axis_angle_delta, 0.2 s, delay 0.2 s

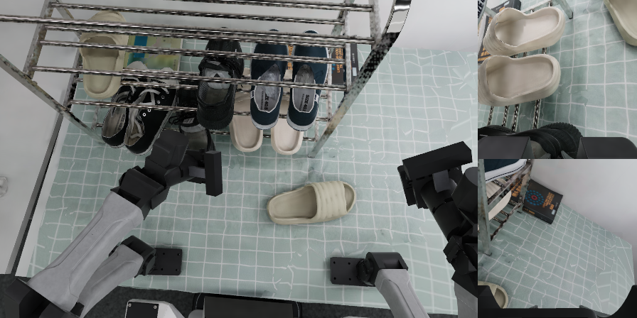R 204 -323 282, 81 -2 -59, 26 -88 40, 49. L 265 159 143, 47 -53 -71, -86 -7 -51, 10. Camera 23 48 915, 30 1 -96, 5 -100 0

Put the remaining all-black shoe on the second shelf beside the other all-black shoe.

right position: 0.0 0.0 0.0; rotation: -0.24 0.79 0.56 0.1; gripper: 4.9
left position: -2.6 0.2 1.5; rotation: 0.46 0.68 0.58 7.8; gripper: 0.0
